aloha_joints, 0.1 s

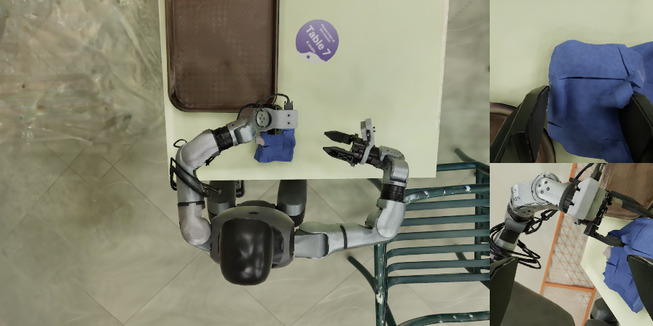R joints -20 -74 16 18 85 53 83, 216 -187 170, 25 96 -7, 26 -14 -95, 82. L joints -90 23 -84 18 -59 48 -33, 252 -66 45, -14 -47 -87, -99 -2 17, 50. Camera 439 -4 1361, -23 3 -97, 2 -100 -3
[-1.571, 0.400, -1.458, 0.318, -1.038, 0.845, -0.577, 0.62, -0.351, -1.285, 0.276, 0.311, 1.484, 0.925, 1.448, 1.00]

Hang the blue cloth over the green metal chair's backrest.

[-1.610, 0.443, -1.435, 0.241, -1.064, 0.872, -0.583, 0.13, -0.351, -1.285, 0.276, 0.311, 1.484, 0.925, 1.448, 1.00]
